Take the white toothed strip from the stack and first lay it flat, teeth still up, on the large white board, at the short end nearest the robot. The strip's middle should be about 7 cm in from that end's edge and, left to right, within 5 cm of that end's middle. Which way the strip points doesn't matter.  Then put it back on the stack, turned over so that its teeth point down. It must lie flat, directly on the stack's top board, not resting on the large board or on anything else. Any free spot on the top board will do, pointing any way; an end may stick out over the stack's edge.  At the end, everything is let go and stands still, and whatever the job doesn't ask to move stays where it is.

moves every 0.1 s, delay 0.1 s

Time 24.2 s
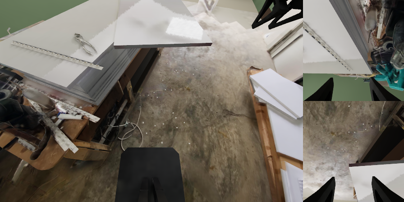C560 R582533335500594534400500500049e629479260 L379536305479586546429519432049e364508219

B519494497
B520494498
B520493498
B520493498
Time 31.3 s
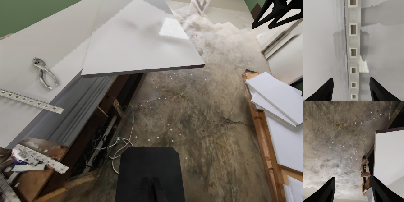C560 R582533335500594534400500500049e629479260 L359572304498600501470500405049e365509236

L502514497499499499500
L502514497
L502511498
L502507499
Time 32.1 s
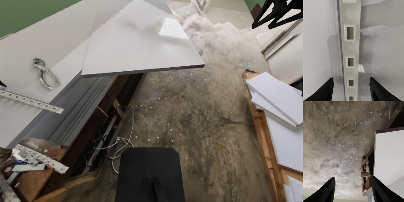C560 R582533335500594534400500500049e629479260 L359578303498600500471499404049e365509236

L503501499
L503501499
L503501499
hold
hold
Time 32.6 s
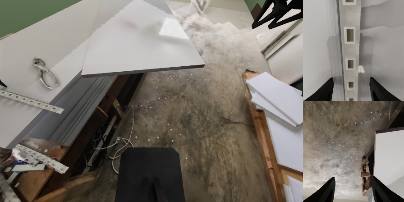C560 R582533335500594534400500500049e629479260 L359578303499600499471499404049e365510236

hold
hold
L500499500500499499460
L500499500500499500460
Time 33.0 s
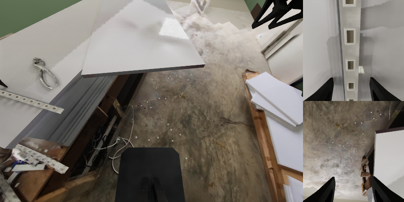C560 R582533335500594534400500500049e629479260 L360578303500600499471499404035e365510236

L499499500500500500465
L500499500500500500483
L499499500500500500483
L499499500500500500483
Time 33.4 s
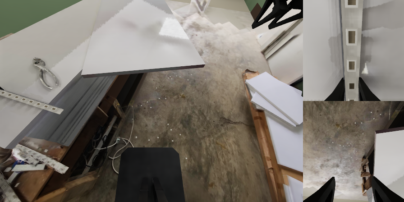C560 R582533335500594534400500500049e629479260 L360578303500600500471500404018e365510236

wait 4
L500494499
L500489500502500500490
L506479505506502501490
L512469510509504501490
L527465520512509502490
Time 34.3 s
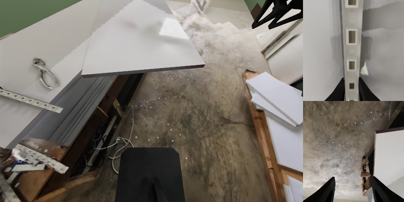C560 R582533335500594534400500500049e629479260 L362574304500600503470503405018e365509236

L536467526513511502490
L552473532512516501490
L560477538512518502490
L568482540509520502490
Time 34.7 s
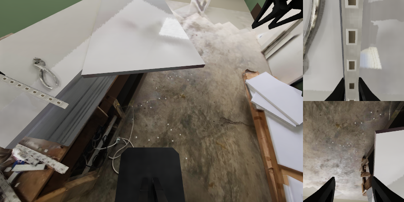C560 R582533335500594534400500500049e629479260 L375565315498598518457516411002e366509239

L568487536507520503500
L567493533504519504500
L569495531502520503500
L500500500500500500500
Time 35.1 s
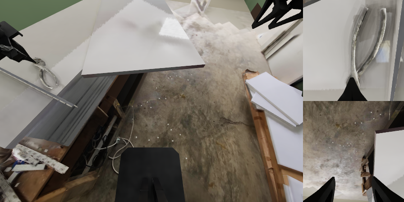C560 R582533335500594534400500500049e629479260 L401563329500597523437518425000e369511252

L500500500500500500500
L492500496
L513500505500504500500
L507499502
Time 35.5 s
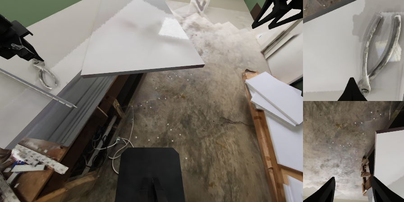C560 R582533335500594534400500500049e629479259 L400563330500597523437518424000e370511256

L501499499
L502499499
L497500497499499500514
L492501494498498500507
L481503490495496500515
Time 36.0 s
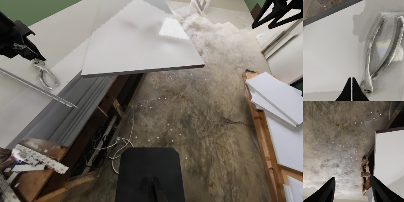C560 R582533335500594534400500500049e629479260 L400563329500597523437518424008e370510256

L470506485492493500508
L454505483492488501522
L449505481491487500517
L453506482491488500522
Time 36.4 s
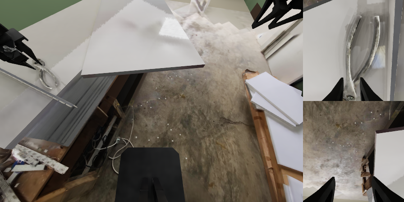C560 R582533335500594534400500500049e629479260 L390567322502600508444508417030e370508253

L457505484492489501514
L468502489495492501512
L476500492497494501506
L485498496500496501500
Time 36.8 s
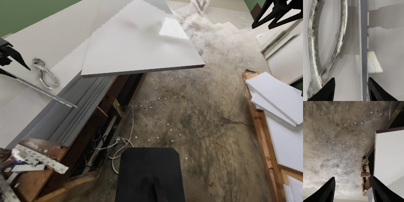C560 R582533335500594534400500500049e629479260 L379570317502600499452500412047e369506251

L491497498
L494497498e500493497
L495497498e500493497
L494495499
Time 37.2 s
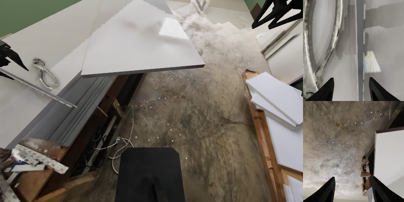C560 R582533335500594534400500500049e629479260 L378570317502600499453500412048e369505250

L494497500
L497499498
L498499499
hold
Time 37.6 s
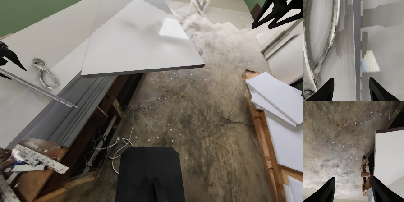C560 R582533335500594534400500500049e629479260 L376570317500600500454500411048e369504250

L500498501
L501498501
L500497501
L501498500
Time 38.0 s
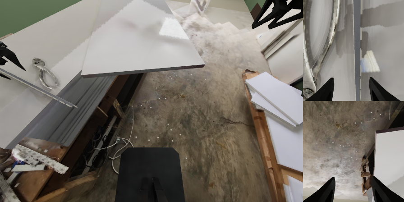C560 R582533335500594534400500500049e629479260 L376569317500600500454500411048e369504249

hold
hold
hold
L500502498
L499503497
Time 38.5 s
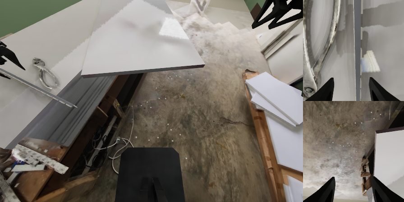C560 R582533335500594534400500500049e629479260 L376569317500600501454501411048e369504249

L497508495499499500500
L496511494
L496516493498498500500
L497514494
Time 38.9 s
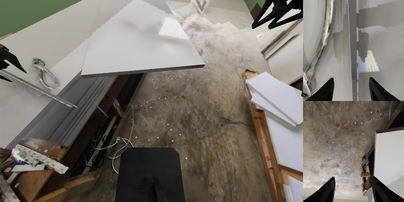C560 R582533335500594534400500500049e629479260 L375573315499600499455499411048e369505249

L498511497
L498509498
L498507499
L499505499
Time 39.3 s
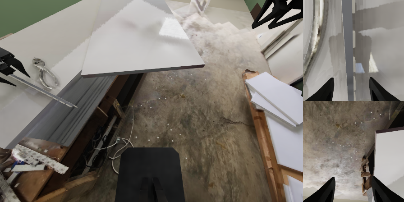C560 R582533335500594534400500500049e629479260 L375577315499600499456499410048e368507249

L499502499
hold
hold
hold
L499500499500499500460
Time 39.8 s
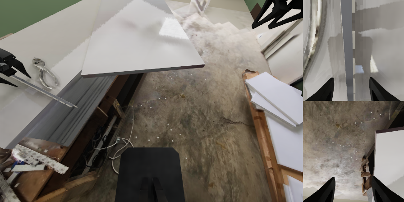C560 R582533335500594534400500500049e629479260 L375577315499600499456499410048e368507249

L499500499500499500460
L500500499500500500466
L500500500499500500487
L500500499499500500491
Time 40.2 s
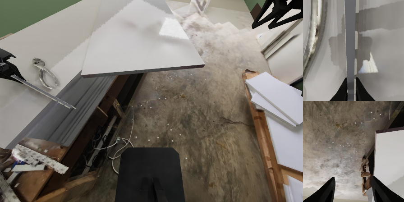C560 R582533335500594534400500500049e629479260 L374577315500600499456499410010e368507249

L500500500500500500491
L500499501500500500491
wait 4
L501493501501500500491
L501488501
L510478505504503500491
L515470510507506502491
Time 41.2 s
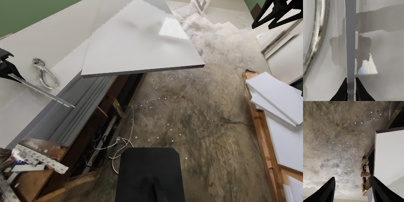C560 R582533335500594534400500500049e629479260 L375575315501600500458500409010e368507249

L533468518508511501491
L546470524508514501491
L561476531508518502491
L571477537508522502491
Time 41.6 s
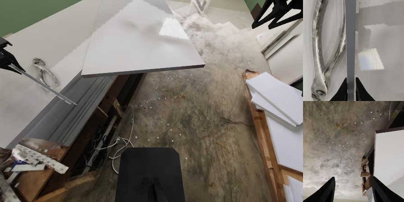C560 R582533335500594534400500500049e629479260 L386566322498600508447506416010e370505253

L576485533505523501491
L572492528503521502491
L573495525501520501491
L574500522498520501491e535485549
